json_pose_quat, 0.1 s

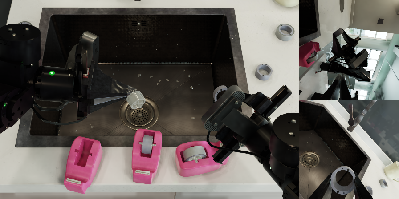R 312 -157 121, 88 37 -29, 47 -65 60, 34. L 298 22 175, -6 -99 -13, 9 -13 99, 3. Camera -22 -2 686, 51 -2 -86, -3 -100 1
{"right": {"position": [0.312, -0.157, 0.121], "rotation": [0.085, 0.691, 0.411, 0.589], "gripper": 0.034}, "left": {"position": [0.298, 0.022, 0.175], "rotation": [0.659, 0.750, 0.014, -0.053], "gripper": 0.003}}

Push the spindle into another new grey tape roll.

{"right": {"position": [0.332, -0.196, 0.097], "rotation": [0.054, 0.810, 0.302, 0.501], "gripper": 0.023}, "left": {"rotation": [0.659, 0.750, 0.015, -0.052], "gripper": 0.000}}
